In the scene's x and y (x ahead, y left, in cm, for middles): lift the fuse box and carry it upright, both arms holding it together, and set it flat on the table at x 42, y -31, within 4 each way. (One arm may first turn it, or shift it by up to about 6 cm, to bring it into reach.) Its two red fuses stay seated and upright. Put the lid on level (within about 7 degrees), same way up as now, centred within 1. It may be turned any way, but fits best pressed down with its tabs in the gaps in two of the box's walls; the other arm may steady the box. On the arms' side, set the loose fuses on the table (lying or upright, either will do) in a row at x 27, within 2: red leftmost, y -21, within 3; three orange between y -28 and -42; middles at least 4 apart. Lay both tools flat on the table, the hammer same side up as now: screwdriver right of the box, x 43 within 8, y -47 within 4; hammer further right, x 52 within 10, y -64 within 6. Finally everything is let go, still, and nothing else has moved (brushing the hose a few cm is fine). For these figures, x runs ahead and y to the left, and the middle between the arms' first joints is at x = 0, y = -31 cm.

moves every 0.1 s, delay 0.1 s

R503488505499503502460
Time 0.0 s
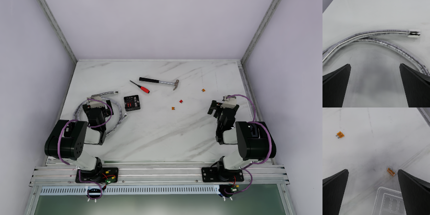C559 R589721384520522595598502479085 L418720386476521595597504524085

R506477510499506505460
R509467514497511508468
R511460518497515510495
R512477510490517512500
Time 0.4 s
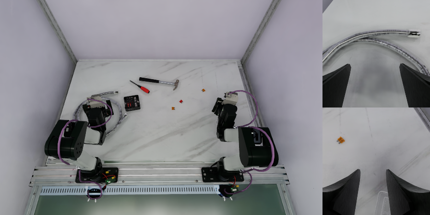C559 R590715387523524594597505475043 L418720386476521595597504524085

R513497501483518513500
R512512496478518514500
R511515495477519514500
R511516496477519514500
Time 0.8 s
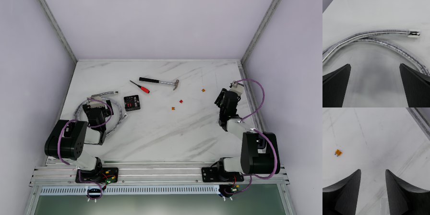C559 R593710390533538587591512460042 L418720386476521595597504524085

R512522494476520513500
R513522491476520513500
R513517490477520512500
R515509491479521512500
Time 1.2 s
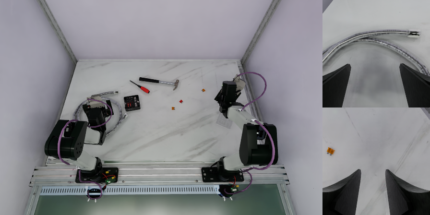C559 R594714392538559571582514445042 L418720386476521595597504524085

R515505492480521511500
R514505491480520511500
R513507488479520511500
R513507487479520511500
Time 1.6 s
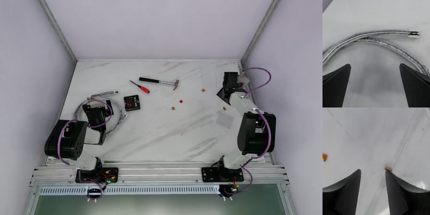C559 R597715393540574553570512430042 L418720386476521595597504524085

R511506487479520512500
R506508484483515509500
R502509480487510506500
R499510477490505503500
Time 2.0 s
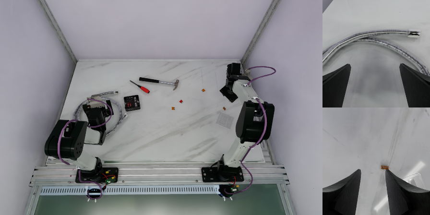C559 R600717393540585534558506418042 L418720386476521595597504524085

R499508481492503502500
R500508484494502501500
R500510484494502501500
R500510485494502501500
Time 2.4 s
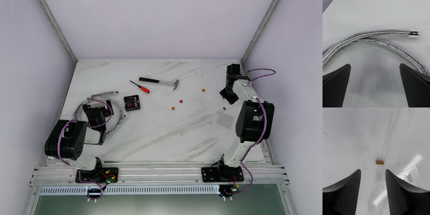C559 R600718389539588529556503417042 L418720386476521595597504524085

R501507487495502501500
R501505490496502500500
R501504490496502500500
R502504490496502500500
R502504491496502500500
R502504491496502500500
R502504491497502500500
R502504491497502500500
R502504491497502500500
R502504492497502500500
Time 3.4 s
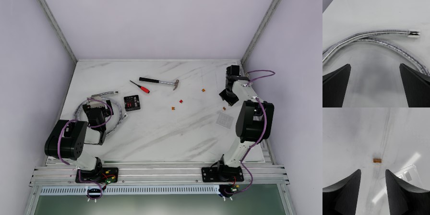C559 R599720388538588527556502417042 L418720386476521595597504524085

R502503492497502500500
R502503493497502500500
R502502493497502500500
R502502494497502500500
R502502494
R502502495
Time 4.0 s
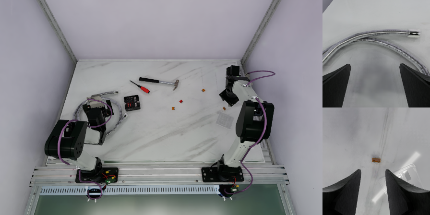C559 R600720387538589526555501417042 L418720386476521595597504524085

R502502495
R502502495
R502502495
R502502495
R502502495
R502502496
R501501497
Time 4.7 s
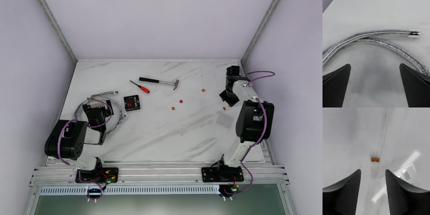C559 R600720387538589525555501416042 L418720386476521595597504524085

R501501498
hold
hold
hold
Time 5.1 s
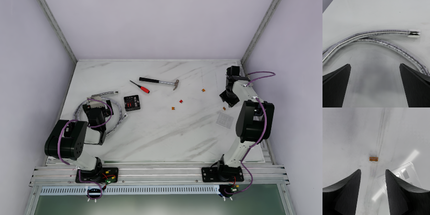C559 R600720386538589524554500416042 L418720386476521595597504524085

R501508500500503499500
R501515500500505499500
R501522500500506499500
R502523501501505498500
R502518504502504498500
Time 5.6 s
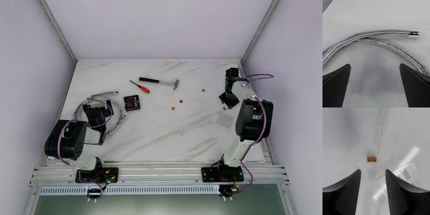C559 R599725384538590521551498414042 L418720386476521595597504524085

R503512507504503497500
R503509509504502497500
R503509507504501497500
R503510506503500497500
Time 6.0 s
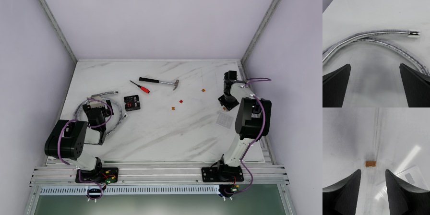C559 R599729384538590520549498413042 L418720386476521595597504524085

R503507505503500498500
R502506506503500498500
R502506507503500498500
R502506506502500498500
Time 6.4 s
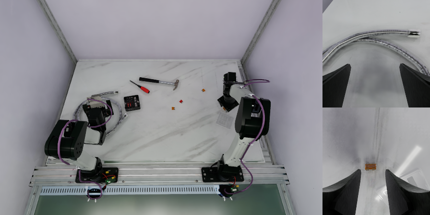C559 R600732384538590520549499413042 L418720386476521595597504524085

R502505505
R502503504502500498500
R502500504502500498500
R502500504503500498500
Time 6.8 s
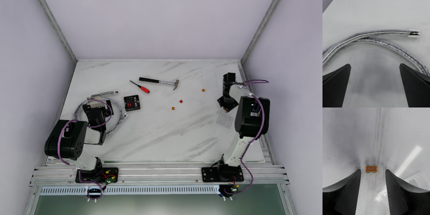C559 R600733385538590520549498413042 L418720386476521595597504524085

R502499504502500498500
R502499504502500498500
R502499505502500498500
R502499505502500498500
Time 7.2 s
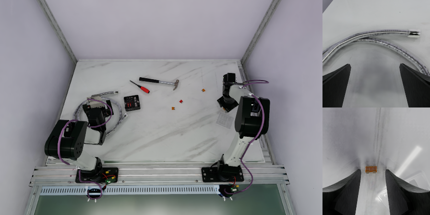C559 R600733385538590520549499413042 L418720386476521595597504524085

R502499505502500498500
R502499505502500498500
R502499505502500498500
R502499504502500498500
R501498504502500498500
R501499502
hold
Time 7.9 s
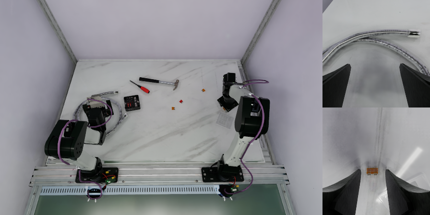C559 R600733385539590521548499412042 L418720386476521595597504524085

hold
hold
hold
R500499500500500499460
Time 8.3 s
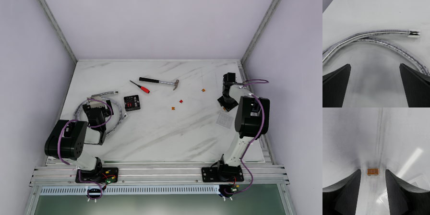C559 R600733386540589521548499412042 L418720386476521595597504524085

R500500499500500500460
R500499500500500500470
R500499500500500500485
R500499500500500500485
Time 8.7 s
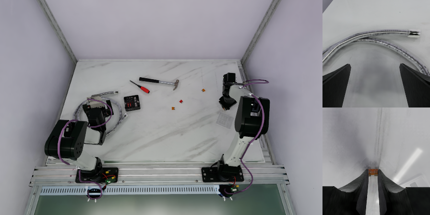C559 R601733386540589521548499412016 L418720386476521595597504524085

R500499500500500500485
R500491505503500500490
R501483510506500499490
R501464514508500499490
R502445517511500499490
R497427514511497499490
R492415508510494499490
R477433494505492499490
R463457484500489500490
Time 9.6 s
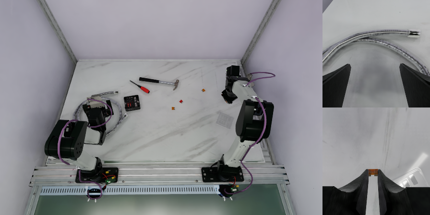C559 R601718390541586530549507413016 L418720386476521595597504524085

R453480475495488500490
R465491478495491501490
R468496477495493501490
R468498476496494500490
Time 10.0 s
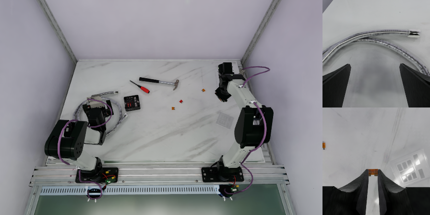C559 R588712387537586533558506419016 L418720386476521595597504524085

R460498475497492500490
R465496480498493501490
R465491484500493501490
R466486489502494501490
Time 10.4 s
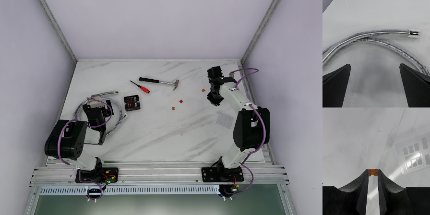C559 R577714382535588533565503424016 L418720386476521595597504524085

R459484489503493501490
R465485490503494501490
R466486491503494501490
R467487492502495501490
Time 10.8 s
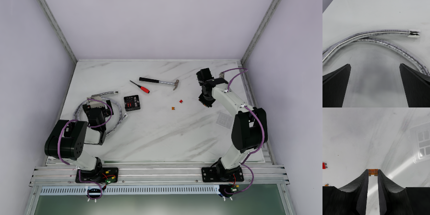C559 R566713380531588536571504430016 L418720386476521595597504524085

R460487492502493501490
R465487493502494501490
R465490493501494501490
R465495492499495500490
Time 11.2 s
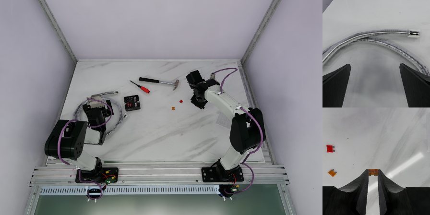C559 R555712378528588540576505435016 L418720386476521595597504524085

R459499489498493499490
R465500491498494499490
R466499490498494499490
R467495490499495499490
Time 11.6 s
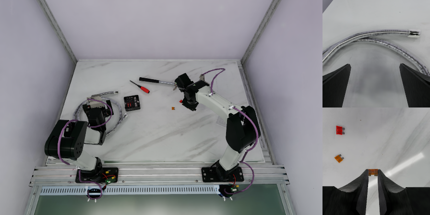C559 R543713376525588541581504441016 L418720386476521595597504524085

R459493489500493500490
R466493490500494500490
R467494489499494500490
R467494489499495499490
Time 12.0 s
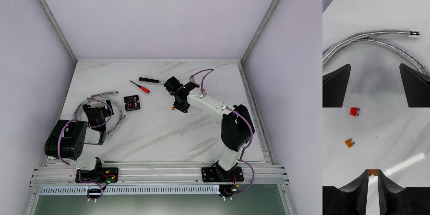C559 R532713373521588543585505447016 L418720386476521595597504524085

R459494488499493499490
R467495488499494499490
R468496487499494499490
R469495488499494499490
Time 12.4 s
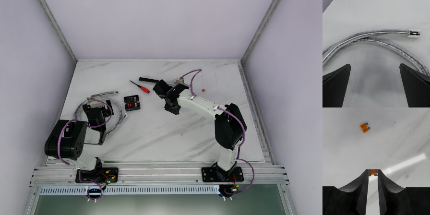C559 R520713370518588544588505453016 L418720386476521595597504524085

R461494488499492499490
R467494489499493499490
R468500487499493498490
R470505488499494498490
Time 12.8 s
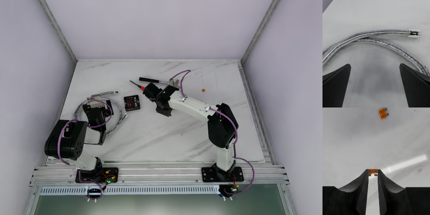C559 R509713368514588545591506460016 L418720386476521595597504524085

R468506488499493498490
R474519488499492498490
R486525490498493497490
R495528494499494498490
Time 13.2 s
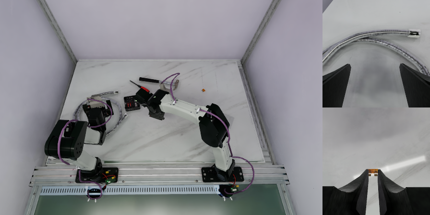C559 R501718365513588545594504466016 L418720386476521595597504524085

R498522496499495498490
R499521495498495497490
R498517496499495498490
R500517495498495498490
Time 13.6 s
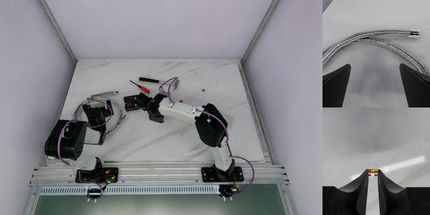C559 R501724364513588545594502467016 L418720386476521595597504524085

R502518494498495497490
R501515494498495497490
R500513495498495498490
R500512495498495498490
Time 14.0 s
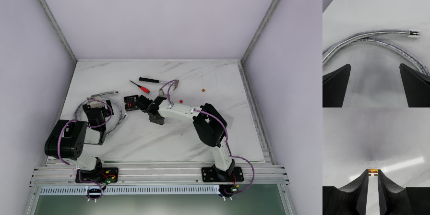C559 R502729363514588544595501468016 L418720386476521595597504524085

R499512495498496498490
R499512496498496498490
R499510496498496498490
R500508495498496498490
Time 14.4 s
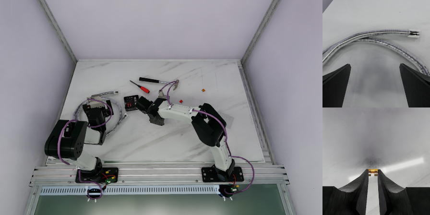C559 R502731364514588545595501469016 L418720386476521595597504524085

R500505495498496498490
R500503495498496498490
R500503495498496498490
R500503495498496498490
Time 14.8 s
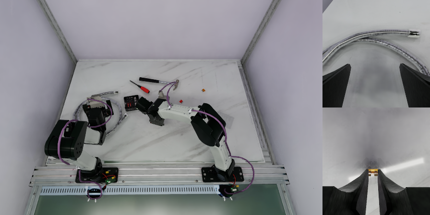C559 R502732364514588545595501469016 L418720386476521595597504524085

R500503495498497498490
R500503494498497498490
R500503494498497498490
R501503494498497498490
R501503494498497498490
R500503494498497498490
R500503495498497498490
R500502495498497498490
R500502495498497498490
R500502495498497498490
R500503495498497498490
R500503495498497498490
R500502495498497498490
R500502495498497498490
R500501495498497499490
R500501495498497499490
R500501495498497499490
R500501495498497499490
R500502495498497499490
R500501495499497499490
R499501496
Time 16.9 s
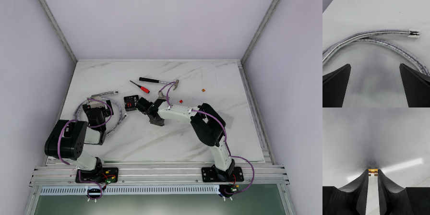C559 R502733363514589544596500470016 L418720386476521595597504524085

R499500497
R499500497
R499500497
R498495498500499501540
R497491499501499502540
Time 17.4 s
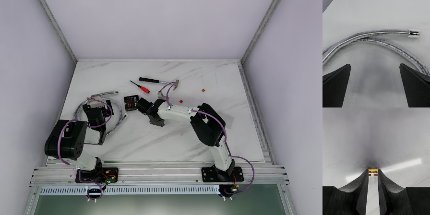C559 R502733363514588544596499471017 L418720386476521595597504524085

R492472502504499507537
R487453506507499511500
R489436507507499511500
R491422507507499511500
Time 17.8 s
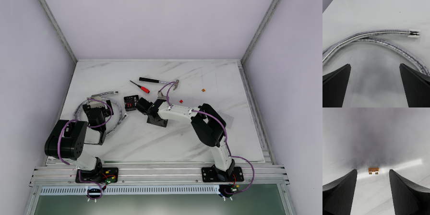C559 R501731363512588546596501471055 L418720386476521595597504524085

R498431515507491508500
R507448520507484504500
R514468528508478502500
R512479538510475503500
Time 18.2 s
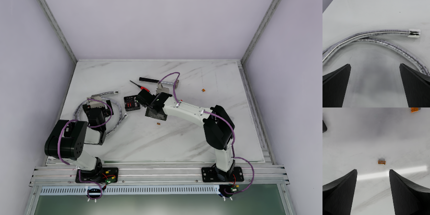C559 R500715367503585552598509480055 L418720386476521595597504524085

R507484543511473504500
R499481547513471507500
R494479548514470508500
R494479549515469509500
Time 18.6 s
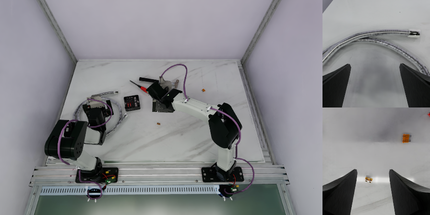C559 R506717378493583555600508501055 L418720386476521595597504524085

R491478551516469510500
R489477553516468510500
R486477541514475509500
R486479542514475509500
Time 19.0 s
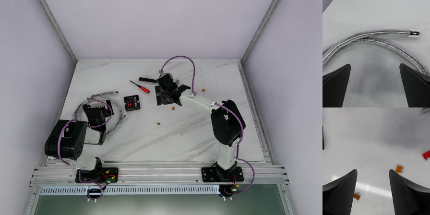C559 R508716391475577558596511526055 L418720386476521595597504524085

R485481545514474508500
R485481539513478508500
R489478544514477509500
R492475545515475509500
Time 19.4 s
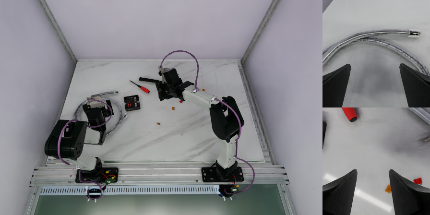C559 R508717400463573557589511544055 L418720386476521595597504524085

R491474550516472510500
R494475554517470509500
R495478551517469509500
R494478547517467509500
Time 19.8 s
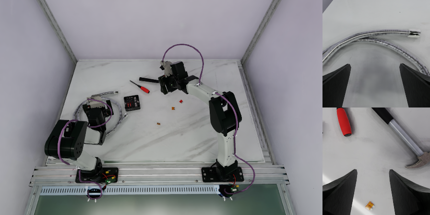C559 R510716413449567554578510562055 L418720386476521595597504524085

R494478544517466509500
R495478542517466508500
R497481536515467507500
R497484529512470506500
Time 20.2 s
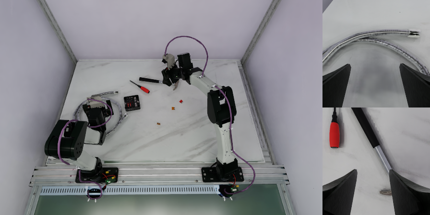C559 R511714429433558547559504580055 L418720386476521595597504524085

R497488516508475506500
R497491509506479505500
R497494504504483505500
R497491502503487505500
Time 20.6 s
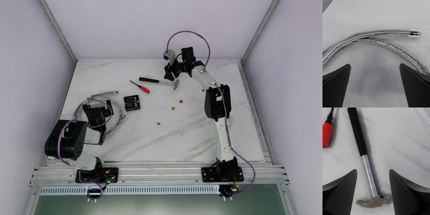C559 R512714437424553537543498590055 L418720386476521595597504524085

R498493498501490505500
R500495494499493504500
R499495495499494504500
R499496496499495504500
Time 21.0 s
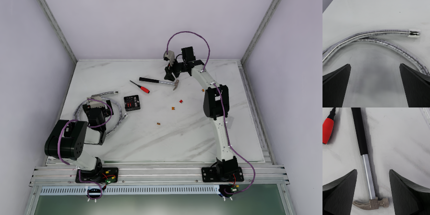C559 R512716437422553532537498593055 L418720386476521595597504524085

R499497496499496504500
R500498496498496504500
R500498496498497504500
R499498496499496504500
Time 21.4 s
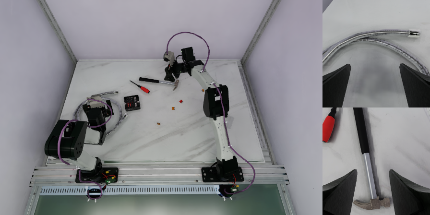C559 R512717436422554531537499593055 L418720386476521595597504524085

R499497497499497505500
R499497497499497505500
R499497497499497505500
R499493499500497505500
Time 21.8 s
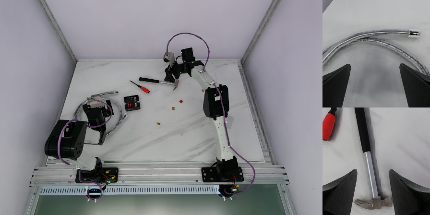C559 R512719435422555530537500593055 L418720386476521595597504524085

R499491499501497505500
R499491499501497505500
R499491499501497505500
R498489500501497505500
